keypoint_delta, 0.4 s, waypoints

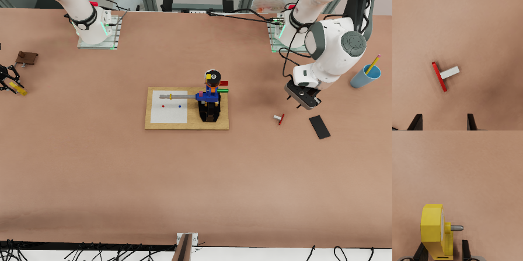R -864 912 522, 50 75 -43, -65 -1 -76, 39. L 416 803 401, -1 100 0, -65 -1 76, 50. Camera 936, 0 95 32, 100 0 0

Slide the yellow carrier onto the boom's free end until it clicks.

R502500501502500506496501499 L500500500503500497497500503
